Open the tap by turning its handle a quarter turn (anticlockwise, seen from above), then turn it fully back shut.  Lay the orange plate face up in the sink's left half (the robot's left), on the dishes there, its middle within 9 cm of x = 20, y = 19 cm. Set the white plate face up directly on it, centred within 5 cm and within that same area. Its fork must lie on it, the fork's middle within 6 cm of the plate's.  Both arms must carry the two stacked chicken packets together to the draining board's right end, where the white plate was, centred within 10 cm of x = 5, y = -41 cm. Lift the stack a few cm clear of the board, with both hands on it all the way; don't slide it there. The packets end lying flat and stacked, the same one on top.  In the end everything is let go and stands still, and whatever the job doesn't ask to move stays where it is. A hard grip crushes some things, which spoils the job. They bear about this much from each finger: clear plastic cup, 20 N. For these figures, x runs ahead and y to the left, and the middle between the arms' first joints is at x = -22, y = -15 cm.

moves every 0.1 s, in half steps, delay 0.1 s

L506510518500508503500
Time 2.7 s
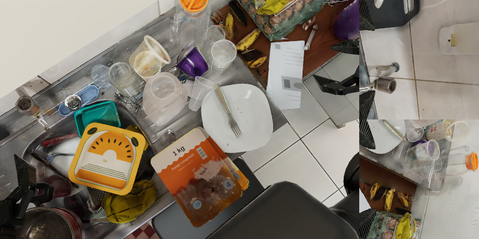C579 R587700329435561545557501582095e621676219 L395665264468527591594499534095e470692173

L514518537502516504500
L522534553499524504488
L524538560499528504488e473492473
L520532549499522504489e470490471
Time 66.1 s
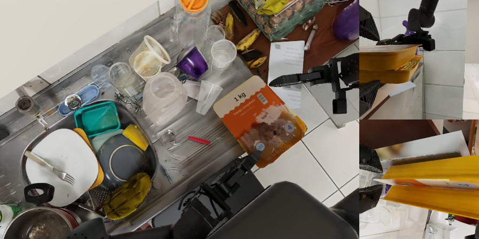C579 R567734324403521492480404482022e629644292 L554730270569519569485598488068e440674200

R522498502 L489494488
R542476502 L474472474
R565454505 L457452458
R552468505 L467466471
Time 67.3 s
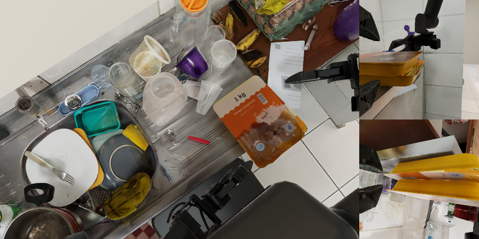C579 R578728324403522492480404482022e633639291 L547724263569519569485598488068e433669194

hold
hold
hold
hold
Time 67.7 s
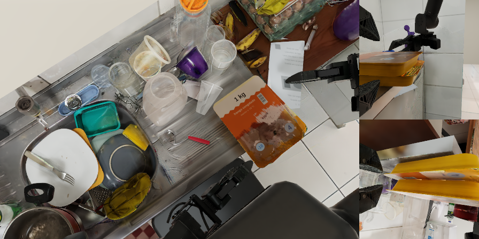C579 R578728324403522492480404482022e633639291 L547724263569519569485598488068e433669194

hold
hold
hold
hold
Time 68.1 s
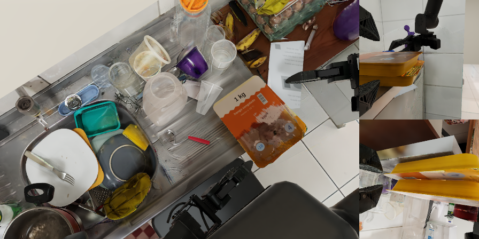C579 R578728324403522492480404482022e633639291 L547724263569519569485598488068e433669194

done
